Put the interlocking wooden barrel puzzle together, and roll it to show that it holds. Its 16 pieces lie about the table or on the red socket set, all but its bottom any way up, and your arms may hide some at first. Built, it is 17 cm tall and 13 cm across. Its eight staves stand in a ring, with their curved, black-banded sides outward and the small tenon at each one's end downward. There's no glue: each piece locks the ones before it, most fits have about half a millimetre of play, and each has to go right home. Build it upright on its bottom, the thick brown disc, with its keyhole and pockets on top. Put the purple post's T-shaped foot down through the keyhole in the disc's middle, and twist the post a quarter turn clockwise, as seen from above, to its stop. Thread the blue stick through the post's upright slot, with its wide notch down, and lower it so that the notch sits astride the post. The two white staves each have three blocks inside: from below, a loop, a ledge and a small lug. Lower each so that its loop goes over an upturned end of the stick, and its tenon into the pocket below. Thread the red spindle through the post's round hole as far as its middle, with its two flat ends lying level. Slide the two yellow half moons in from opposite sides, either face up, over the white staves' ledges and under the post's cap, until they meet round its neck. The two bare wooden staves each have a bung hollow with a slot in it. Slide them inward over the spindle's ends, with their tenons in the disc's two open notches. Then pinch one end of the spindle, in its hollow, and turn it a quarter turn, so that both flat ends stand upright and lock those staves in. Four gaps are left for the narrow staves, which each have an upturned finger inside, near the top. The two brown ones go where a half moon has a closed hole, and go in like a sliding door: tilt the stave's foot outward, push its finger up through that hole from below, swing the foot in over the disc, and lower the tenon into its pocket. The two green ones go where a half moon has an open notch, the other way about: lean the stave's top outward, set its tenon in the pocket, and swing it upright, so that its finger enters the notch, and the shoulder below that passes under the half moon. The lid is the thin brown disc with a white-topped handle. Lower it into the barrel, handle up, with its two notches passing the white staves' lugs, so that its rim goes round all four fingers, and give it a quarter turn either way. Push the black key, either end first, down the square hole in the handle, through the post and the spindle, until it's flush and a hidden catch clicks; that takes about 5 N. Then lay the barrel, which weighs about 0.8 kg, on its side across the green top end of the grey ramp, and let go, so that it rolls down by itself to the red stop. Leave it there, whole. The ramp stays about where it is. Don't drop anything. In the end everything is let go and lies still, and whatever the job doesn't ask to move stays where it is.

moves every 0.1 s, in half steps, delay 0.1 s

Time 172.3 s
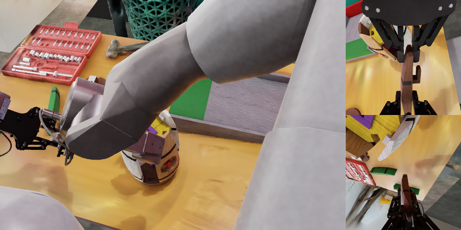C552 R438634345452576543473534410011e533535309 L428648354573568503473533410029e327568299

hold
hold
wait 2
L492492502
L484484502
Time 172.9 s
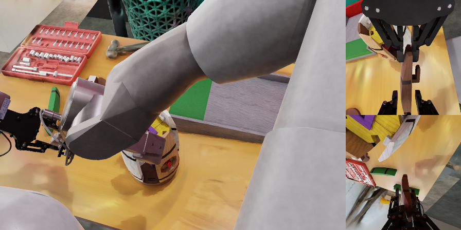C552 R438634345452576543473534410011e533535309 L428647354573568502473533409032e327567299

L471472500
L467464499
R518492516496510499490 L474472495505494497500
R536484533493522497490 L484480491507490492500
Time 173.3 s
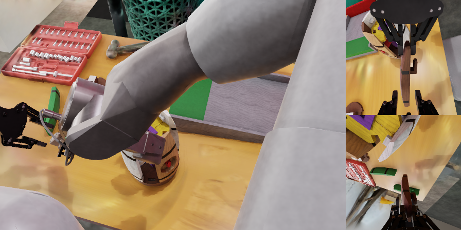C552 R438634345452577543472533410011e534535309 L423642354574568504474533409032e325565295

R559466565492540500490e533498482 L515508474509482486500
R576456581488552501490e538498479 L542534466512474481500
R585452588488558503490 L554548447510474479500
R587452585490558502490 L554548449510474479500
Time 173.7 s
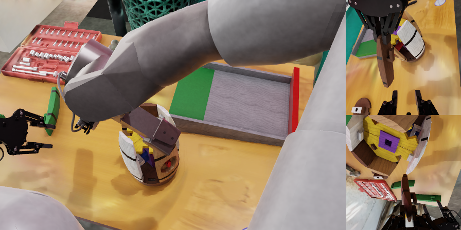C552 R452629357468582548446526420011e539534306 L427644352579557523493545411032e323564290

R602464563487556499490 L558548446508474480500
R613472547487556497490 L558548448510474479500
R620488522483554496490e536508480 L558548446510474479500
R622502506476552495490e538516479 L556550447508474480500
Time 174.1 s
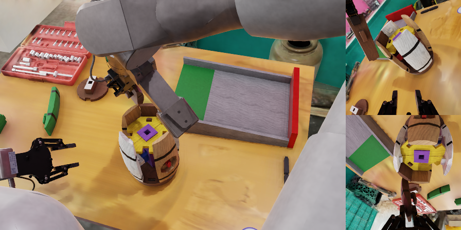C552 R474623368490587548418520446011e544532302 L438651345579541546520554418032e327574295

R612526477467546499490 L551546452508478482500
R604540460465540500490 L546542457507482484500e547598500
R576562446457538501490 L534534468506486488500e539576489
R546578441452538507490 L522526479504488491500
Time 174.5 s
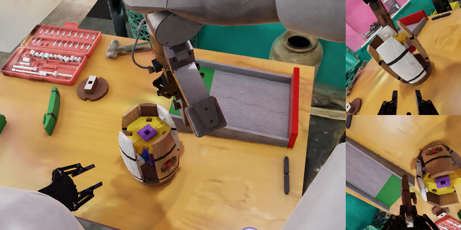C552 R495629361503597525405510472011e549535299 L448659338575527561539556427032e335591299

R506576462464528506490e484546528 L510514490501494496500
R482566482476518503490e475550534 L505506495
R467548491487508505490
R477534499
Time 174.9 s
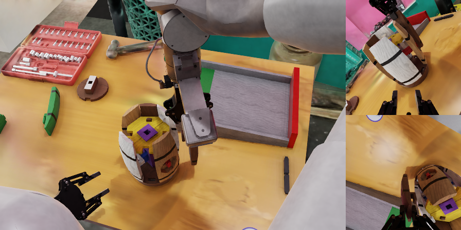C552 R496643354502600502401502488011e546541304 L450661336573524564543556429032e339597298

R482522502
R486516501
R492508500
R496502501
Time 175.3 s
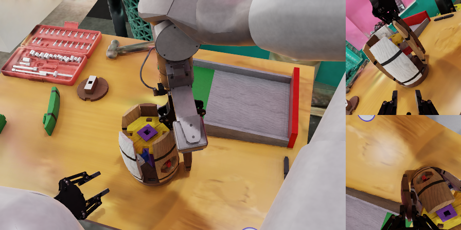C552 R493647354501600501401502488011e544544306 L450661336573524564544556429032e339597298

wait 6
R496500499
R494502499501502496490
R492502500
R489500498499498496490
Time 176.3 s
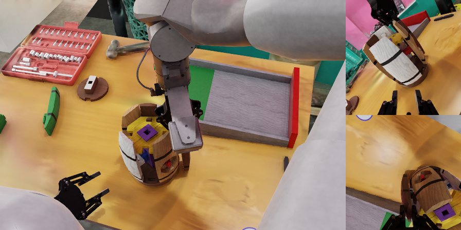C552 R492647355502600501401503489011e542544307 L450661336573524564544556429032e339597298

R494498501499500494490
R495498505501500494490
R499500506
R499498504501502496490
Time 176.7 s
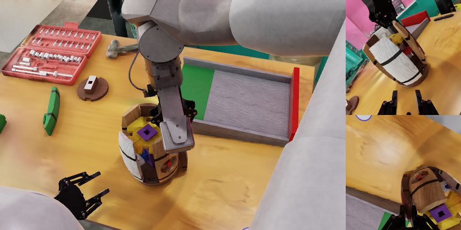C552 R490647355505600501401505488011e539544309 L450661336573524564544556429032e339597298

R498498502501504494490
R494498501500510492490
R496498501500516492490
R496496501501516494490
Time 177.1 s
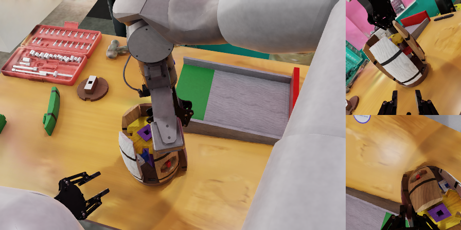C552 R489647355510600500401510494011e536543310 L450661336573524564544556429032e339597298

R496496501503516493490
R495498503503510493490
R494498501501504494490
R496498501500504492490e469482507
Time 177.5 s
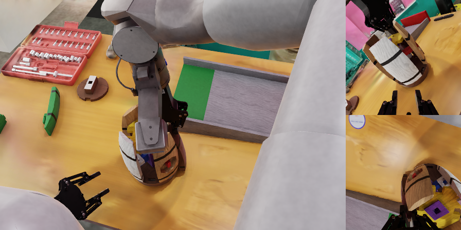C552 R487647355514599500401514503011e533543311 L450661336573524564544556429032e339597298

Re475480506
R501496504
R503496503
hold
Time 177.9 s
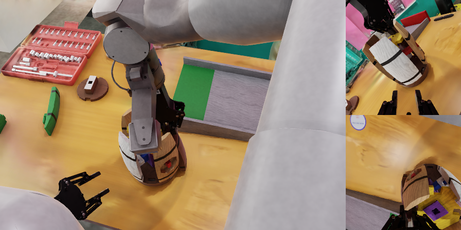C552 R487647355517599500401517504011e529541312 L450661336573524564544556429032e339597298

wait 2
R502496502
R500492502
R500490500
R500490500
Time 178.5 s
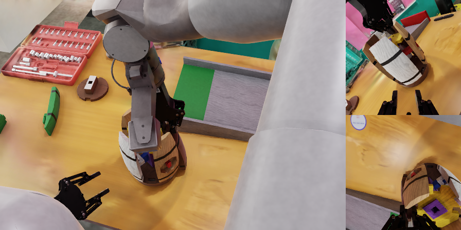C552 R487646355517599500402517505011e529540312 L450661336573524564544556429032e339597298

R500492500
R498490500
R498490498
R498490500
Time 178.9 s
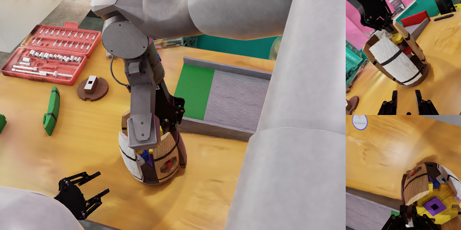C552 R487644355517599500402517505011e529539312 L450661336573524564544556429032e339597298

R498490498
R498490498
R498490498
R500490498e495482497
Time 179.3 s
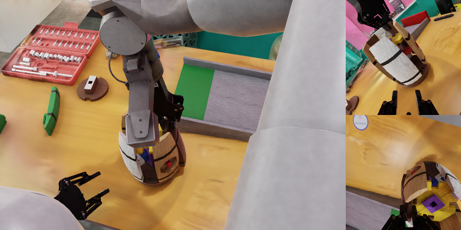C552 R486643355517599500402517505011e530538311 L450661336573524564544556429032e339597298

R502492500502500508490e510486492
R504496501503500514490
R506500499501500514490
R506500499501500514490
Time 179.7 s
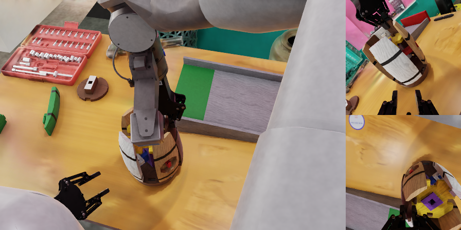C552 R487642355510599501401510505011e532536310 L450661336573524564544556429032e339597298

R503500497501500512490
R503500497500500510490
R500500498499500506490e521514493
Re514514497
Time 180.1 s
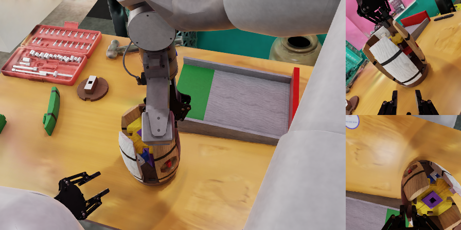C552 R487641355503600501400502505011e537537308 L450661336573524564544556429032e339597298

R498504498
R502506500
R502508500
R500510500
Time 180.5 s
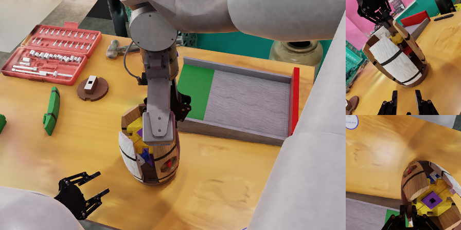C552 R487642355502600501400502505011e539539308 L450661336573524564544556429032e339597298

R500512500
R500508498
R500504498
hold
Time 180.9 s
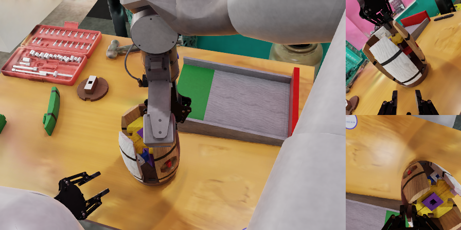C552 R487643355502600501400502505011e539540308 L450661336573524564544556429032e339597298

hold
hold
R500502500500498500514
R500502500500498500507
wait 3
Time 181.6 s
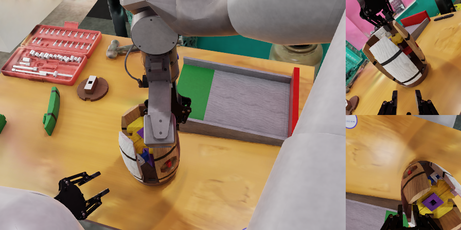C552 R487643355502600501400502505018e539539308 L450661336573524564544556429032e339597298

hold
R500490498 L479502509492490493500
R500478498 L461506519483480487500
R500460500 L433512538475464481495
R500448502 L415514550470452476495
R504446499502514508500 L417518561474450475500
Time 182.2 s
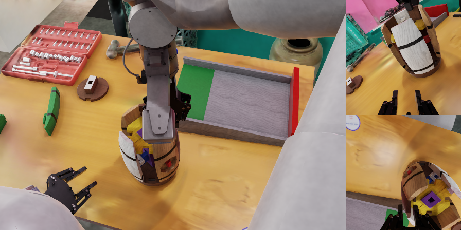C552 R487639355502600500400502505018e540537306 L439663342562527574563539433030e337597296

R509450494500528518500 L427518569480448476500
R520478487497550531500 L430520573487446478500
R527504482497568542500 L434520570489448478500e518534480
R533518474495572544500 L432522571491448479500e521538477
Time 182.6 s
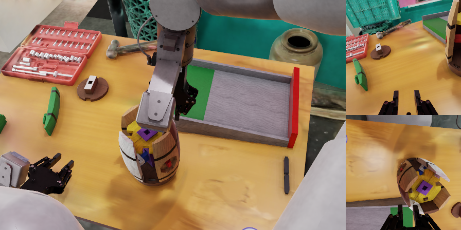C552 R489632353484599502406485532018e550536298 L423668356535530589590518459028e339600293

R532524468492572547500e601568404 L426520572494444481500
R530524469492572547500e591576394 L440518563495450485500
R528522467492572547500 L453516554497458486500
R528520467494570546500 L467512538497470488500e527532484
